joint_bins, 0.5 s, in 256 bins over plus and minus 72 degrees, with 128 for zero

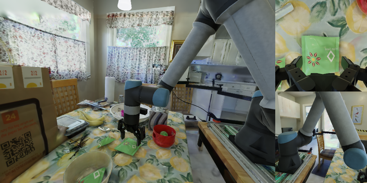R joints -198 -57 121 -154 -90 93, 519 -27 37, 0 -1 -100, -93 36 0, 85. Camera 426 452 395, 15 -97 -21, -98 -16 7

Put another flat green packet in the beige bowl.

128 134 128 122 128 128 254
